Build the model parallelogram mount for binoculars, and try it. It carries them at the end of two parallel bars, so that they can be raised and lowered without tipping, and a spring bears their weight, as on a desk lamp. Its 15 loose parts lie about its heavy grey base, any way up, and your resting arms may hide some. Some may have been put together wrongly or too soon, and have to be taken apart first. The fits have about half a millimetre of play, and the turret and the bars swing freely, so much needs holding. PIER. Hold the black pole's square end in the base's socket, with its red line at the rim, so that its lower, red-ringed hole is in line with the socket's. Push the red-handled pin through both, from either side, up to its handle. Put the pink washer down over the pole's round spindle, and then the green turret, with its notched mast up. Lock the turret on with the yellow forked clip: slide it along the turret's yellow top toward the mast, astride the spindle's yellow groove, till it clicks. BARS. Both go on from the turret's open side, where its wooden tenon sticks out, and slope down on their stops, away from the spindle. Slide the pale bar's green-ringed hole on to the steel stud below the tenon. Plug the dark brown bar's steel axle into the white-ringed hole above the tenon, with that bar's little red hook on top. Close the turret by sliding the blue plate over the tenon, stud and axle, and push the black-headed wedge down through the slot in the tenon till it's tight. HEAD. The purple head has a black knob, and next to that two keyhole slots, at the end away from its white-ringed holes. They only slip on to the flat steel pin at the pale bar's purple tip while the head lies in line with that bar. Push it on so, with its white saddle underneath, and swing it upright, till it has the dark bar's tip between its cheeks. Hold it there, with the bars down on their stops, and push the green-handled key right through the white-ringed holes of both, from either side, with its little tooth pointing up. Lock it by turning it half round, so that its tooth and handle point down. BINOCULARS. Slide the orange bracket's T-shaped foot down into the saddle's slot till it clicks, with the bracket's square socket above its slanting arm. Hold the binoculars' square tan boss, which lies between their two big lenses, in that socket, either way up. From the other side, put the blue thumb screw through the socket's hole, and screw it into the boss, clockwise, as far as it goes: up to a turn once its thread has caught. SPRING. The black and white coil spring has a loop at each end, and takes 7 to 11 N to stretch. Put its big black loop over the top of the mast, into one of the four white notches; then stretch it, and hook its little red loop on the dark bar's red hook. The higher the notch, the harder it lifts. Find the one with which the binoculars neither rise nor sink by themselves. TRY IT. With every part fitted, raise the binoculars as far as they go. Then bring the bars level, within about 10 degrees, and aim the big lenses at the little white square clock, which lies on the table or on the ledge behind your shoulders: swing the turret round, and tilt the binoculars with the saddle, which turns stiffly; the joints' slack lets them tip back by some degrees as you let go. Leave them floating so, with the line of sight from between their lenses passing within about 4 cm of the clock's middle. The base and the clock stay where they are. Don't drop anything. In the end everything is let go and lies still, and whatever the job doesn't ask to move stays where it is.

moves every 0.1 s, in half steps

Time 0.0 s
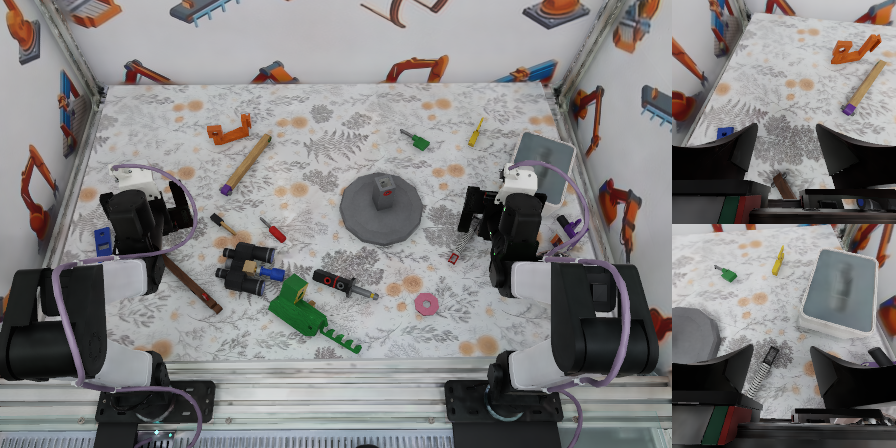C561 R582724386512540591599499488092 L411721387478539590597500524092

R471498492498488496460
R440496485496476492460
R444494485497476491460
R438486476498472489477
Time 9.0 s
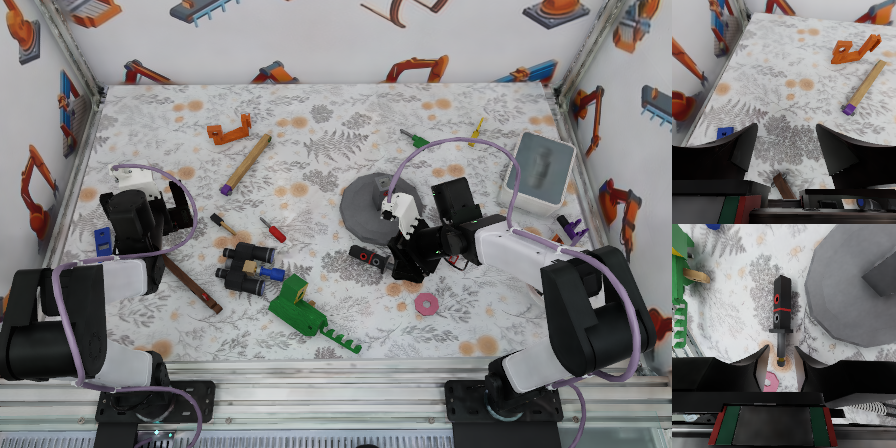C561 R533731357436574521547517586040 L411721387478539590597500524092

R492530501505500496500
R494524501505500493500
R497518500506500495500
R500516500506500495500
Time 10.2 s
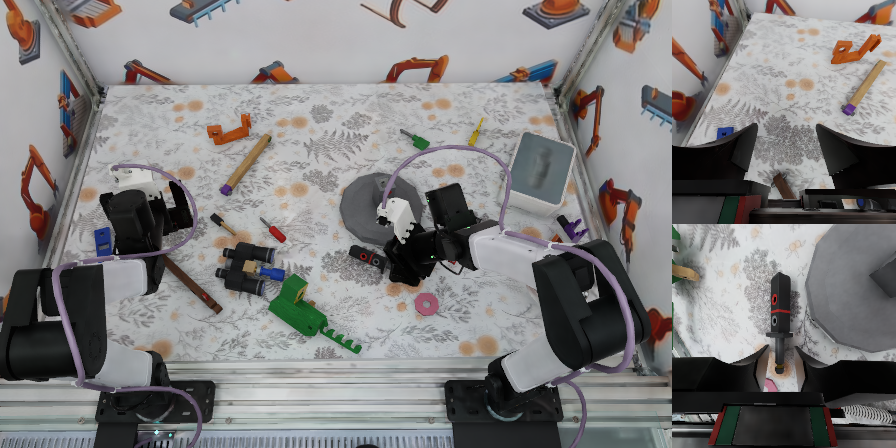C561 R532735357438575522548514587040 L411721387478539590597500524092

hold
hold
R500500497500500500460
R500500497500500500460
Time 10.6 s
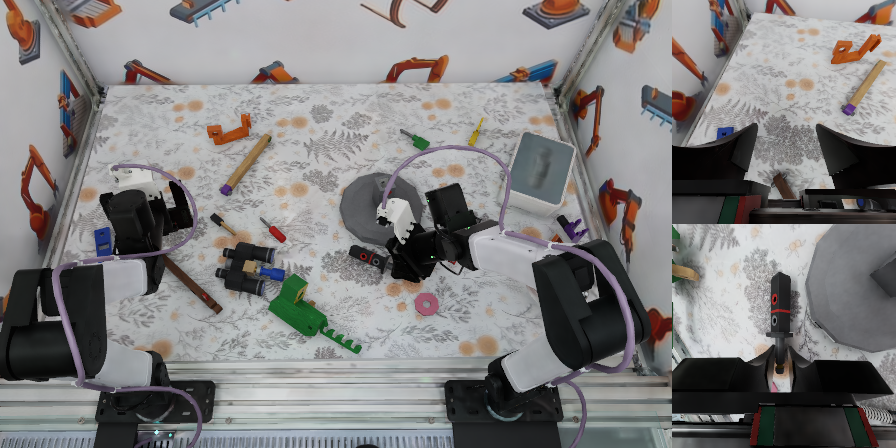C561 R532735357438575522548514587020 L411721387478539590597500524092

R500500500500500500480
R500500500500500500487
R500500500500500500486
R500500500500500500486
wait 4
R500488500 L505500496491510509460
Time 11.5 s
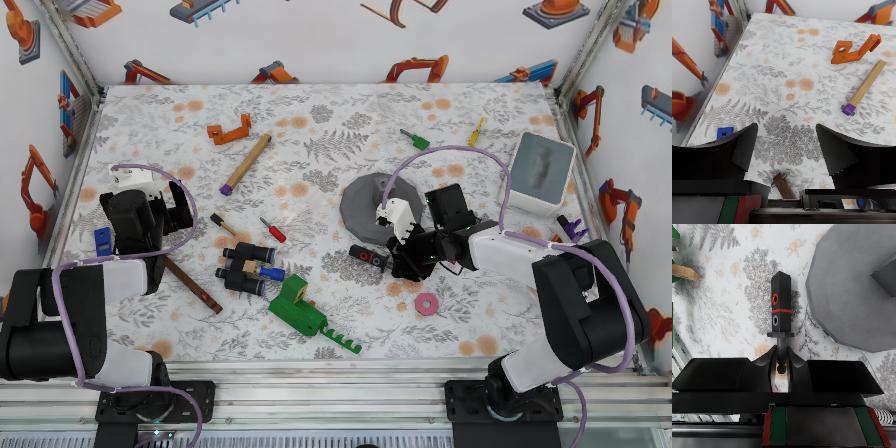C561 R532735357438575522548514587014 L411722387478539589597500524085

R500478500 L509500491482518519460
R500468500 L512496489474528526464
R500456500 L516482494475534529488
R502446511508494489490 L518474498477538530493
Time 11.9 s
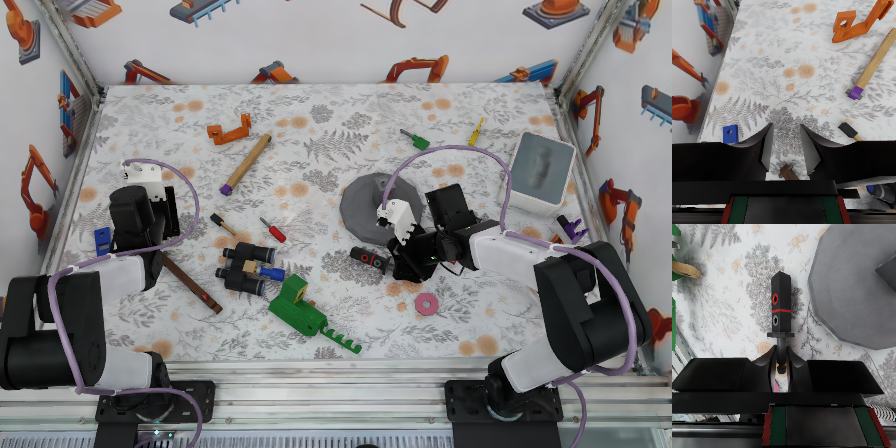C561 R532735356439576521548515586014 L412723385482548586598513513042

R502438526518488478490 L519480494475540532500
R502434536525480468490 L522488489473544532500
R509438536526476462490 L525488488473546532500
R515440535527474458490 L527482489474546533500
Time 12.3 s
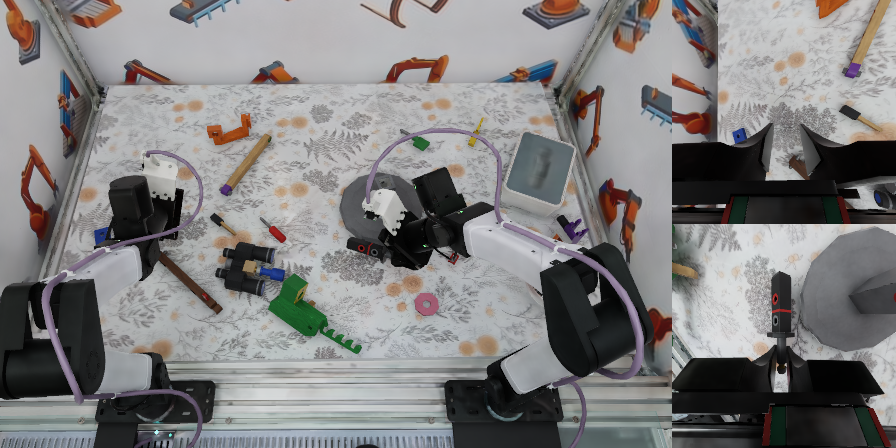C561 R531727360448582524542501591014 L413723383489558581596527493042

R520444531525474457490 L527480489475546532500
R523446530522472454490 L528478488477548530500
R525448530522472452490 L526478487477548530500
R524450532520470450490 L526478487478548528500
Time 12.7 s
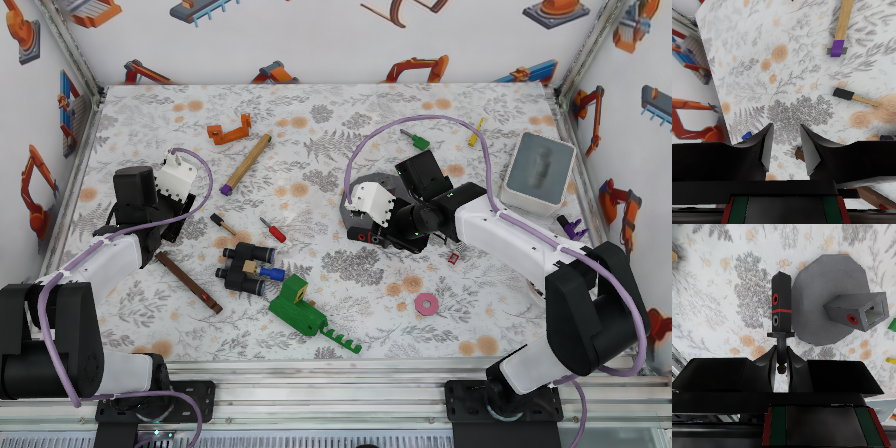C561 R532719366461587528528482594014 L417722382496567574588538470042

R525452527518470449490 L529476486478550528500
R527450528516470450490 L528478485479550527500
R527446528516470450490 L529478486479550527500
R527442528516468450490 L529482483477552526500
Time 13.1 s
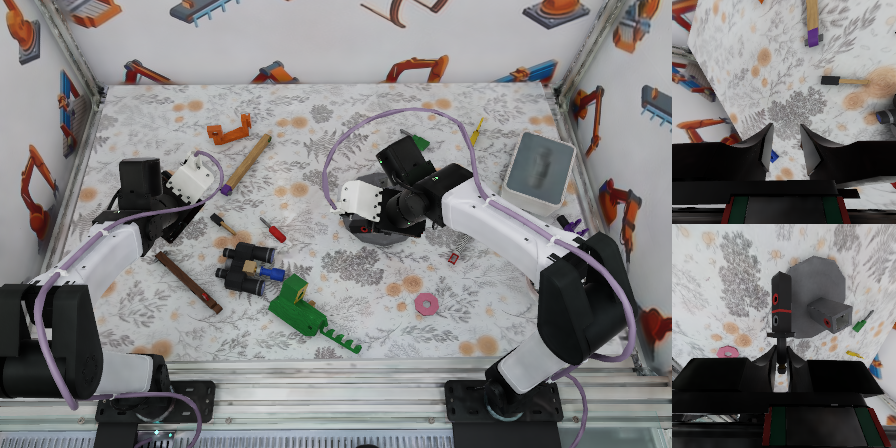C561 R532713370475592532510470595014 L420719380502574567573544448042

R527440528514468449490 L530484485476552524500
R528438527512468448490 L531488483476552524500
R529438528512468448490 L533494481474552523500
R528436527511468446490 L532498478472554522500
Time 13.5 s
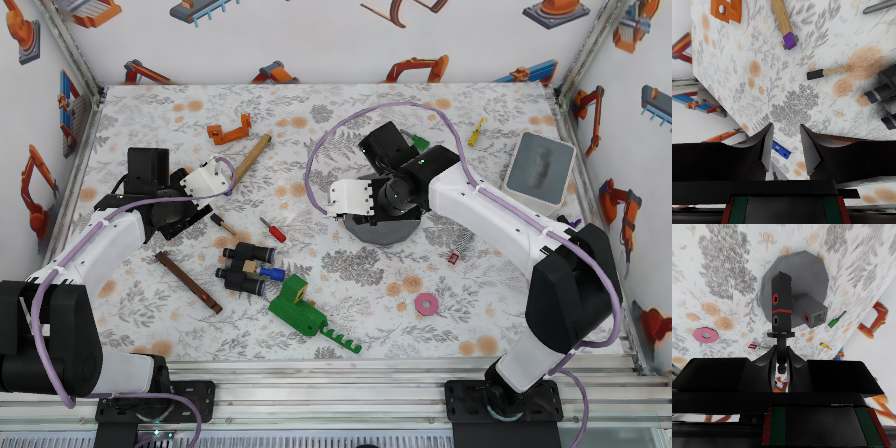C561 R533706375487593535492464593014 L423717380507580560556547432042

R528436527511468446490 L532496478472554522500
R527432528509466445490 L534494480473554521500
R529432525509466445490 L537494479473554521500
R528430527507468444490 L538496478472554519500
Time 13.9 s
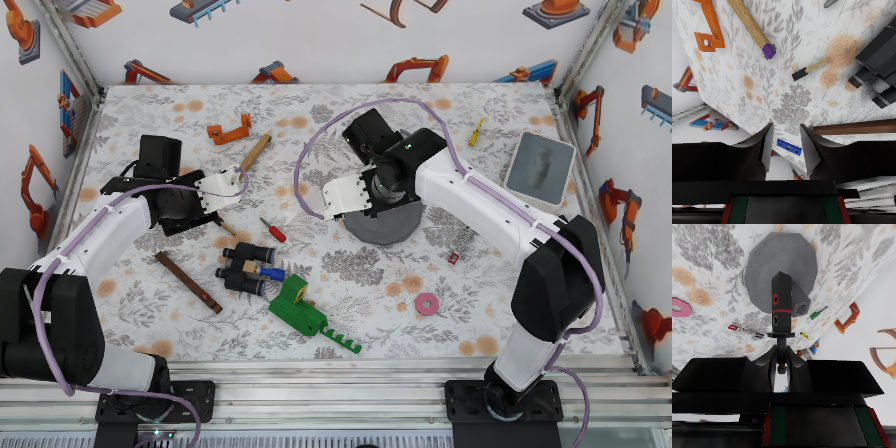C561 R533696380502591541468462587014 L428715379511587548530543415042

R526430526508468442490 L536496476473554518500
R523430526507468441490 L537496475473554518500
R523432526505468440490 L537496475471556517500
R522432528505468440490 L540496474471556517500
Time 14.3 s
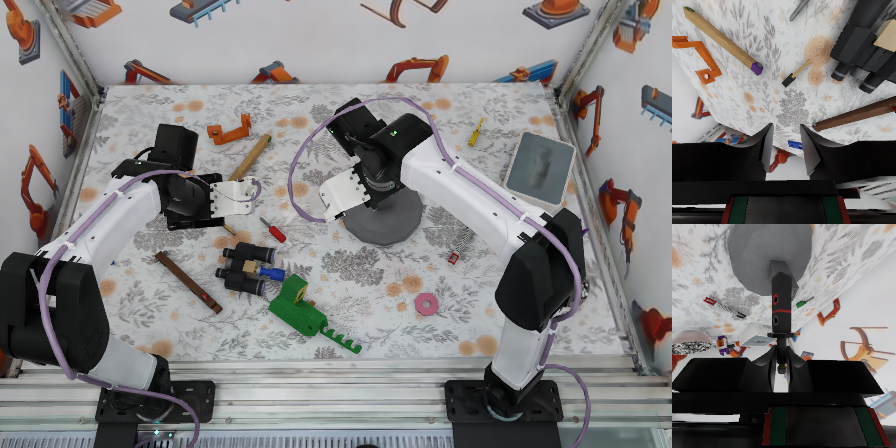C561 R532688385514587546448467579014 L433713378513592537505537407042

R522432528504468439490 L542496475471556517500
R519436528504468439490 L544498472471556514500
R515438530504468439490 L544498472471556514500
R507454532502470438490 L547500472469556513500
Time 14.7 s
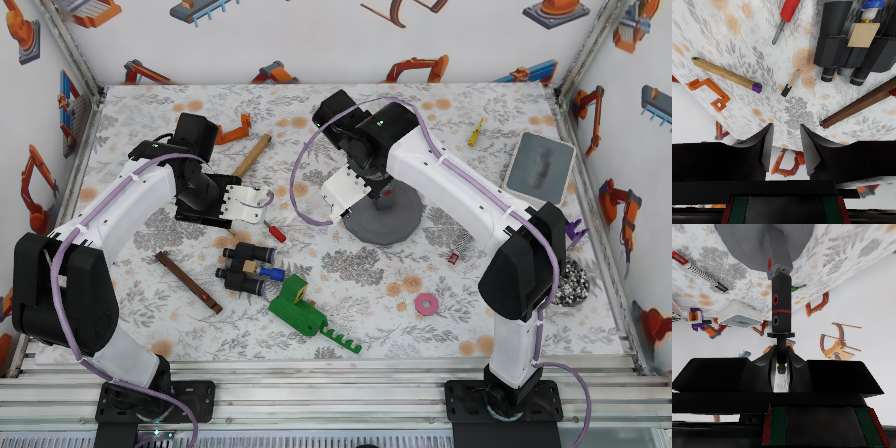C561 R531681391526581552431478569014 L440712379514595526479529407042

R499466533503470436490 L548502470469556513500
R488498531502476445490 L552504471468556512500
R482524526500480454490 L553506469468556512500
R491514520503488468490 L562512470468556512500
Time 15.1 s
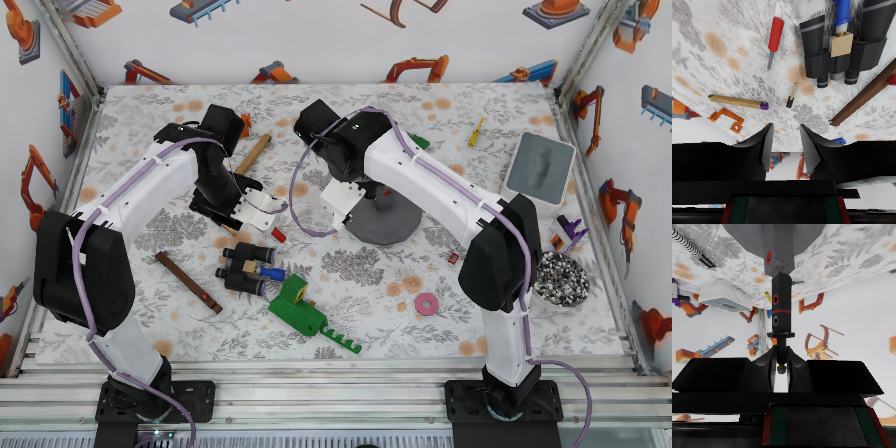C561 R527684394535576555420493560014 L449712380513598515454519413042

R500500514504492476490 L568518469466554510500
R509488511504496483490 L572528470467550509500
R511486508503498485490 L567532471470542508500
R511486505503498485490 L555530470473534508500
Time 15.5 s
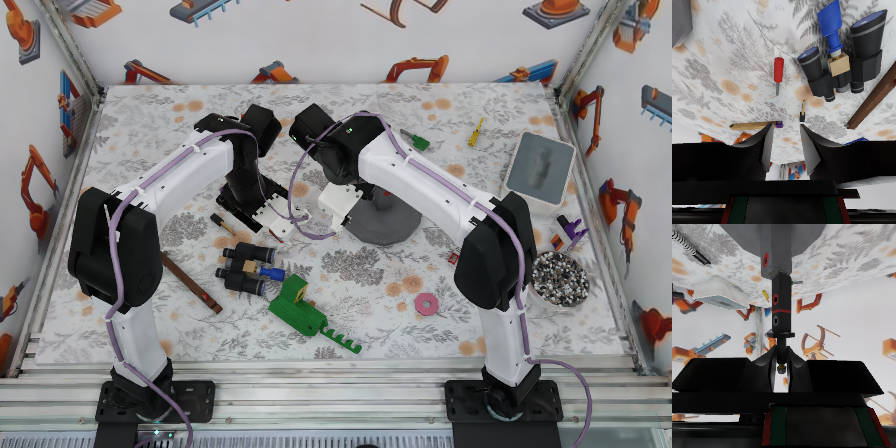C561 R527685395537574556419495559014 L461715380511599503435510425042

R511488505503498485490 L541524473477526506500
R509490504501498488490 L531522473479518505500
R508494503500498493490 L524520473481512503500
R503494502 L521520473481510503500
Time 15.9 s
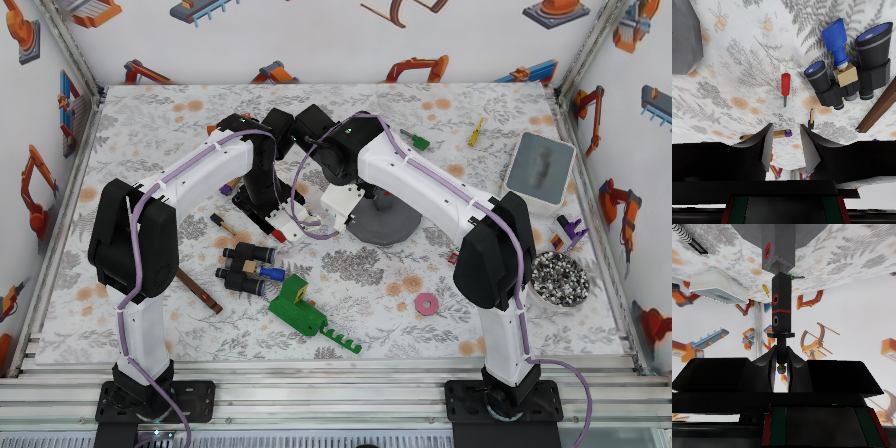C561 R527684396539572558418498558014 L467719381510600500429507430042

R504496501 L511516474483508503500
R503496500 L504510473483506503500
L499506473483506503500
L499506473485506504500
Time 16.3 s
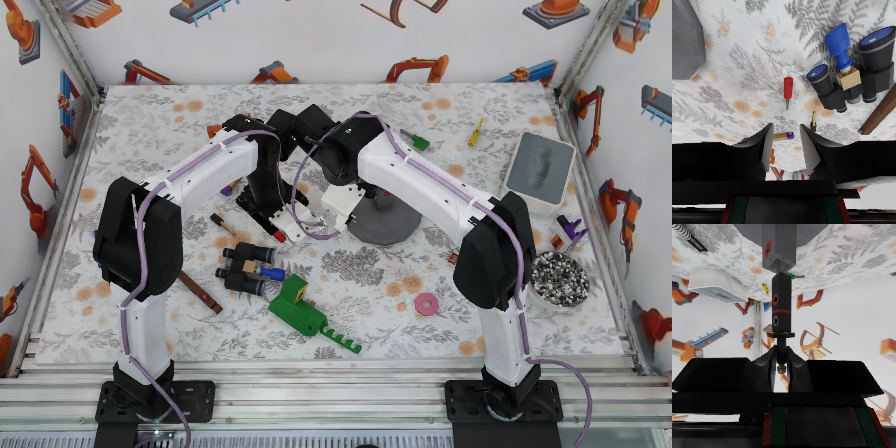C561 R527684396540571558418499557014 L469719381510599499428507430042

L498506472485506504500
L498508472485506504500
L497506473485504504500
L496504478489502502500
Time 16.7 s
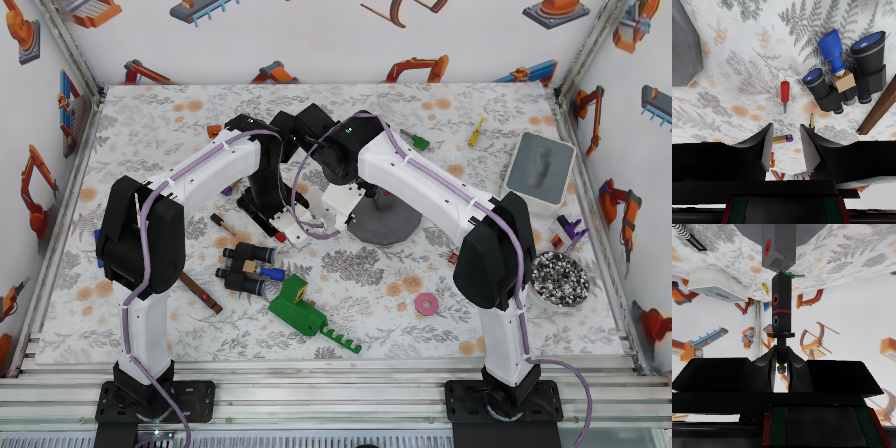C561 R527683396540571558418499557014 L469720379509599495427503432042

L496500485492502501500
L497500491
L498500496
hold
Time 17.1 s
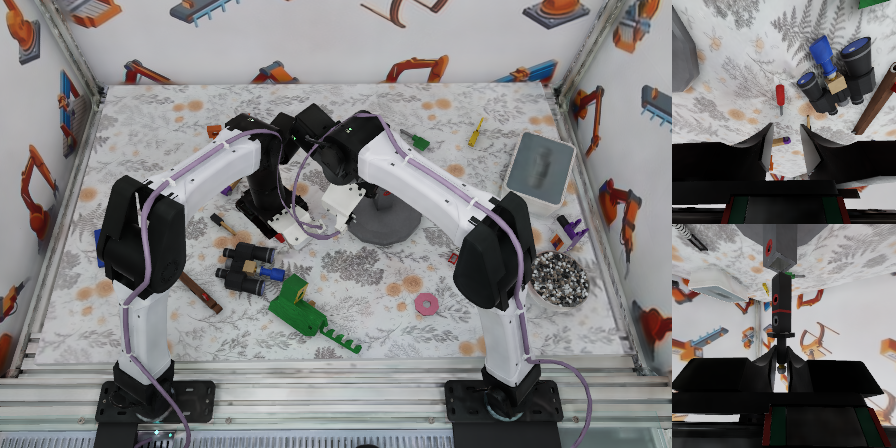C561 R527683396540571558418499557014 L468720377508599492427501432042

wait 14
L502522501
L502548501
L510560500
L516566494500502500500
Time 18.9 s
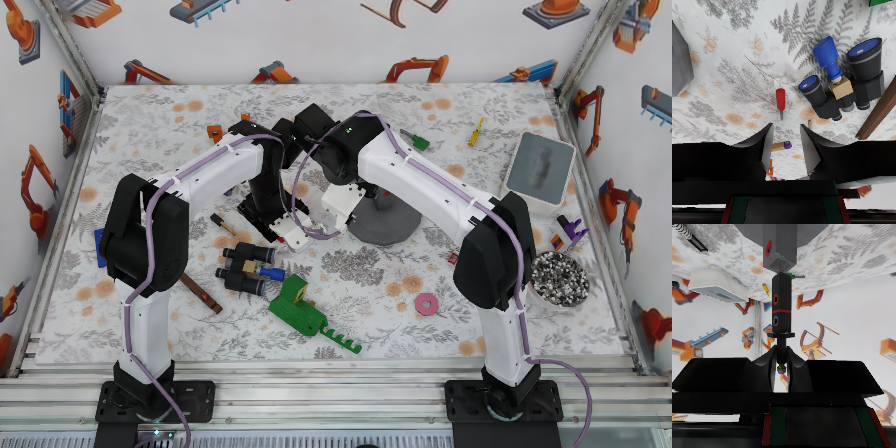C561 R527684396540571558418499557014 L469725377508599491426500432042

L517544497
L521536495
L519532494502502497500
L517538490
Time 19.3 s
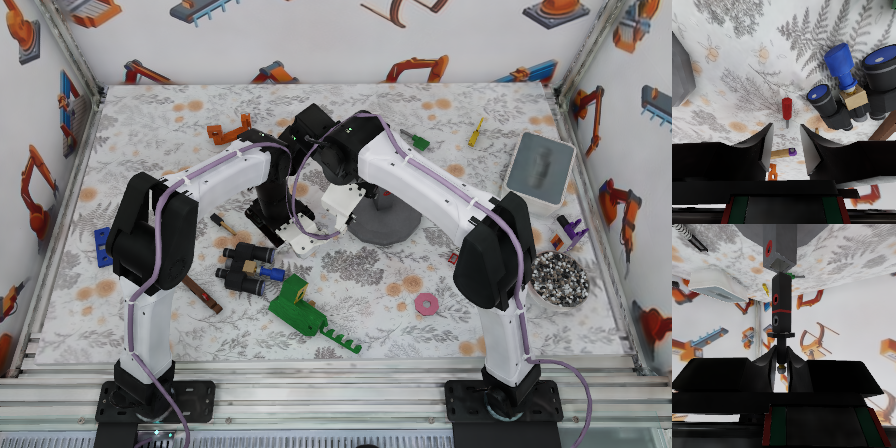C561 R527684396540571558418499557014 L472729378509599493425502434042

L511534488
L508530489
L505528489
L504528488
